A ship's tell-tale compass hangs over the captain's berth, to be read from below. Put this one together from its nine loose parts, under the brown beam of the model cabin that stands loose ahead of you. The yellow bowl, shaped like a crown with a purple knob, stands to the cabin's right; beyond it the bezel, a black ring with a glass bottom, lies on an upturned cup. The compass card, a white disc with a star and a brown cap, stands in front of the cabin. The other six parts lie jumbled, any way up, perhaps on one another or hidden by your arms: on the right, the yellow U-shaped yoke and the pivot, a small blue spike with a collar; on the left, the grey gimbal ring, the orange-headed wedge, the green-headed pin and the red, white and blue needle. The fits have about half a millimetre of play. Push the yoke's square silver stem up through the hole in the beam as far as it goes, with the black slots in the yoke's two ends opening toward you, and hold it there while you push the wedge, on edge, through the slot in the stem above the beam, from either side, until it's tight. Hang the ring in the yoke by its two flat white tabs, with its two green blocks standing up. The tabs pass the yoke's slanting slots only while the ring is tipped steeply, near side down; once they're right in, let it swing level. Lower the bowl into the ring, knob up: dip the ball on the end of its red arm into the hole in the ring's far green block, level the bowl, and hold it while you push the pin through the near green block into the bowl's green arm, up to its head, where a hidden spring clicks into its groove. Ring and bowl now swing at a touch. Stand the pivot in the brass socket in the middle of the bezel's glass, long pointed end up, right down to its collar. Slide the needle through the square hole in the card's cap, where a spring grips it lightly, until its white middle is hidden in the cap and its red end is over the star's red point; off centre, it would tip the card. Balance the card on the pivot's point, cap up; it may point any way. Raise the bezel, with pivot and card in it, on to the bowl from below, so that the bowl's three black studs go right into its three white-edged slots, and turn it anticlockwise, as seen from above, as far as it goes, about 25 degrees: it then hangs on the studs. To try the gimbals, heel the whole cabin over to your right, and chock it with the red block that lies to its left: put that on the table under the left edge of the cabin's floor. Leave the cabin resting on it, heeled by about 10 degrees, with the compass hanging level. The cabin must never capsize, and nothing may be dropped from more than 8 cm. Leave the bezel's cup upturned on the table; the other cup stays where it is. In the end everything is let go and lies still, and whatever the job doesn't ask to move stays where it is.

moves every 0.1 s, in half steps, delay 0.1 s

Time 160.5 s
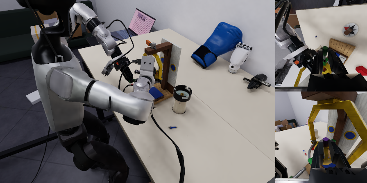C541 R518604414528511595596502472015e501577328 L496613398548570446465571561012e441556446

hold
R501498498
R501498498499498502490
hold
hold
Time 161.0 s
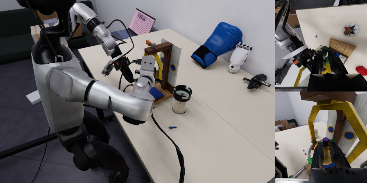C541 R518604413527512595596502472015e501577328 L496613398548570447465571561012e441556446

hold
hold
L505500503501496498490
L509500505502494496490
L510500507
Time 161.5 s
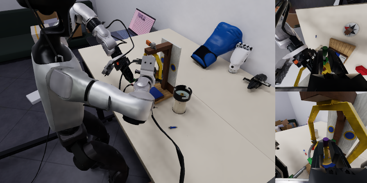C541 R518604413527512596596503473015e501577328 L496612398549570447464571561012e441556446

L506500505
L505502503
L505502503
L505500503
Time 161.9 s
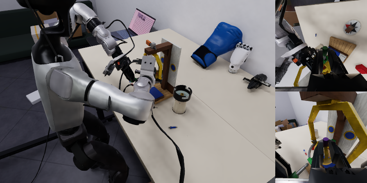C541 R518604413527512596596503473015e501577328 L497612399550569448464571561012e441556446

L505500503
L509500505
L512500506
L512500508
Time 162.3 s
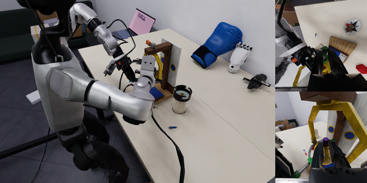C541 R518604413527512596596503473015e501577328 L498613399550570448464571561012e442556446

L513498509
L516498508
L514498507
L515498510
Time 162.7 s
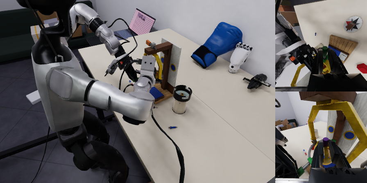C541 R518604413527512596596503472015e501577328 L500613400549570448464571561012e443557445

L516498513
L518500514
L516500513
L516498513
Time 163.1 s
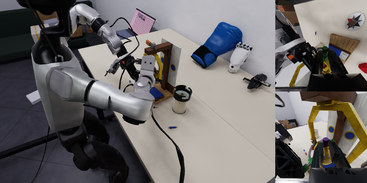C541 R518604413527512596596503473015e501577328 L502613401549570447465571561012e444557445

L516498513
L514498512
L511498510
L509498509
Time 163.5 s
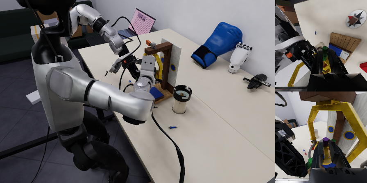C541 R518604413527512595596503472015e501577328 L503613402548570447465571561012e445557445

L509498509
L509500509
L509500509
L507498508
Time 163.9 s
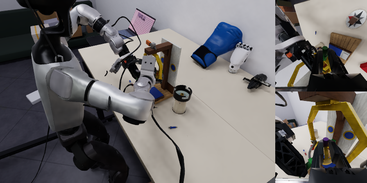C541 R518604413528512595596503472015e501577328 L504613402548569447465571561012e445557445

L507498508
L507500508
R499500502499500502516 L503500504
R499500502499500502516 L500500500500500500490
R500502500498500499512 L499498497498500499516
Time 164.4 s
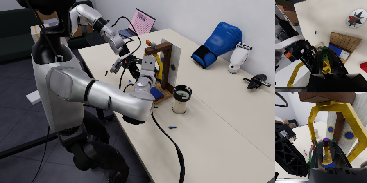C541 R518603414527512596596503473022e501577328 L504613402548570447464571561012e445557445

R503506499 L498498499498500499516
R503506499 L499498497498502499512
R503506499 L491500491498506504500
R503504499 L491502491498506504500
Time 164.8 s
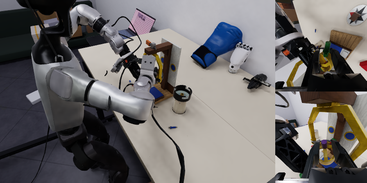C541 R518603414527512596596503473029e501577328 L505613404551569449464571560027e445557445

L490502488498506504500
L494500490
R495500484 L495500493
R491498469 L496500495
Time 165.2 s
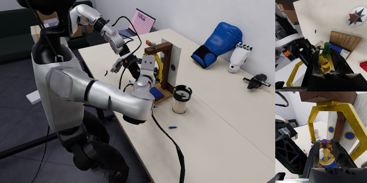C541 R518604413527512595596503472029e501577328 L504613403549570448464571561027e445557445

R484496456 L489486508
R482494457 L480472521
R479494458 L474460529
R477496457 L472456528
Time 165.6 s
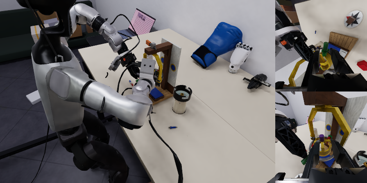C541 R517603405528513595596502471029e498574321 L501609406549569447464571560027e442556446

R480506460492488494500 L478484529500490509500
R482516466482478486500 L485510533497478519500
R485524468474472480500 L491526536494470526500
R493528465472474476500 L495526540494464526500
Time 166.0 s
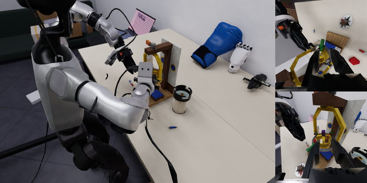C541 R514603399521517596598496479029e495571317 L498609410547572449455569556027e437555447

R498530465472474476500 L496528543493464528500
R499530466472472476500 L492532546494462529500
R501530467472474476500 L492534546493462530500
R504528466472474476500 L491536545493462530500
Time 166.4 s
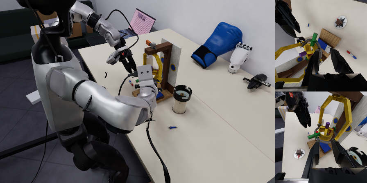C541 R513607394507530595598479499029e494568315 L497613416545578456434562543027e437555447

R505528464471474478500 L491536545493462530500
R507528463471474478500 L489536544494464529500e500516504
R509528464472476476500 L491536545494464529500e502518505
R511528465472476476500 L493530544493464528500
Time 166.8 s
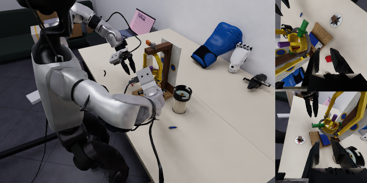C541 R513612389496545589592467520029e493567315 L495619423539584462417550524027e437557448

R513528466470476476500 L498526544494464526500
R515526467472476476500 L494528542493464528500
R514526469472474476500 L492530543494464529500
R515524470472474476500 L491532545494464529500
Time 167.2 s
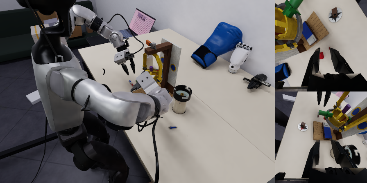C541 R515616383491561579582459541029e494566315 L494624430533588465407536504027e439559448

R517524471472474475500 L489534544494464529500
R519522472474474476500 L490534546494462529500
R519522472474474476500 L490532546496462529500
R521520472474474476500 L490530546496462529500
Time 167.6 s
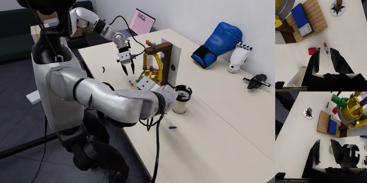C541 R517621379488574566566457561029e495566317 L493629436524591467403520484027e442562447

R523522473472474476500 L489530548494462529500
R524522474472474476500 L489530548494462529500
R525520472472474476500e509510513 L493518537497474519500
R528520472472474475500e510512512 L498504521501486507500
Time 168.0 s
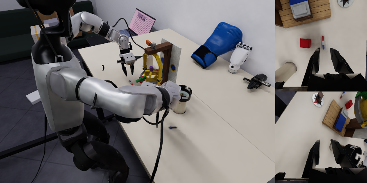C541 R521625374489586550548460578029e497566321 L491635442515594468407502464027e445565446

R531518475474474476500 L498498513
R530518477474474476500 L498500508
R531520475472474475500 L498500508
R533518474472474475500 L498500508
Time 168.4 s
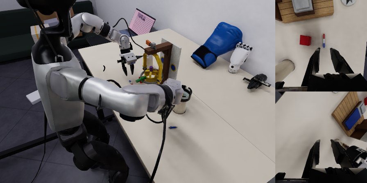C541 R525629370495594534528468591029e499568324 L491635443514594468408501461027e446566446

R533518474472474475500 L499500506
R534520473472476476500 L497500505
R533520474473476477500 L498500504
R533516479477480479500
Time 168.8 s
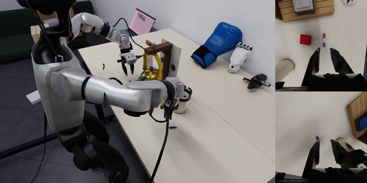C541 R531633367506598517505483598029e501568328 L491635444514594469408501460027e446566446

R528512481481484484500
R523508485485488486500
R520508488488490489500
R519506489488490489500
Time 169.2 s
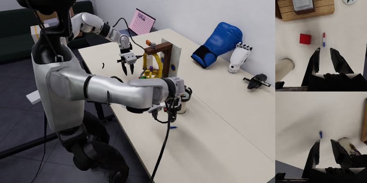C541 R534634365512599509495491599029e502569330 L491635444514594469408501460027e446566446

R519506489489492490500
R520506488489492490500
R516504490492494494500
R510502494496498495500
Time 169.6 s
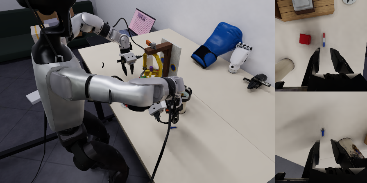C541 R537636364517598505489497599029e503569332 L491636444514594469408500460027e446566446

R505498494
R505498496
R503498495
R503498495
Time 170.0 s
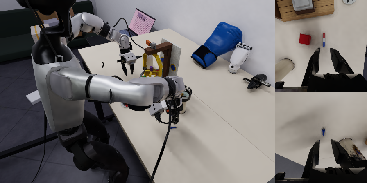C541 R537636364518598504488498599029e503569333 L491636444514594469408500460027e446566446

R502498496
hold
hold
hold
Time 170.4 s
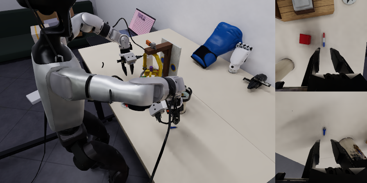C541 R538636363518598504488499599029e503570333 L491636444514594469408500460027e446567446

R504518500497498501500 L503518499498500504500
R506538501 L505536496497500505500
R508548497 L505548496
R505544494 L502544492
R505528498 L502530492
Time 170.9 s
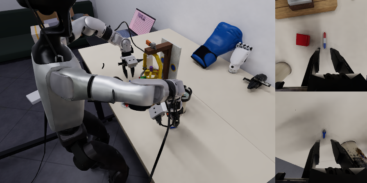C541 R538642364518598503487499599029e503572335 L491642444511594469408498461027e449570445

R504520497 L501522494
R502520496 L498520495
R499516497 L498518495
R500510496 L498512495
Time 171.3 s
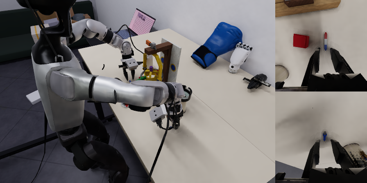C541 R539645364518598503487499599029e503574336 L492644443512594469408499460027e449572445

R499508497 L498510495
R499512497 L496508494
R499512497 L496508494
R499508497 L496508494
